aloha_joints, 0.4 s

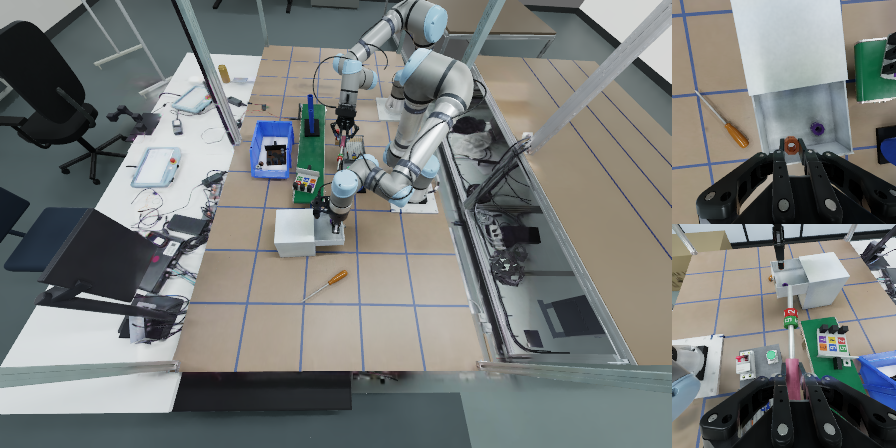R joints 132 -67 86 -133 -72 -36, 397 284 265, 7 50 -87, 99 -14 0, 21. L joints -37 -97 -109 -63 86 57, 428 683 179, 6 -2 -100, -9 -100 2, 24. Camera 461 1142 1032, -4 -49 -87, -100 0 5
[-0.650, -1.692, -1.900, -1.102, 1.501, 1.000, 0.27, 2.304, -1.166, 1.497, -2.324, -1.248, -0.620, 0.23]

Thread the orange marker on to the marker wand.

[-0.674, -1.840, -1.601, -1.541, 1.549, 0.753, 0.00, 2.304, -1.166, 1.497, -2.324, -1.248, -0.620, 0.00]
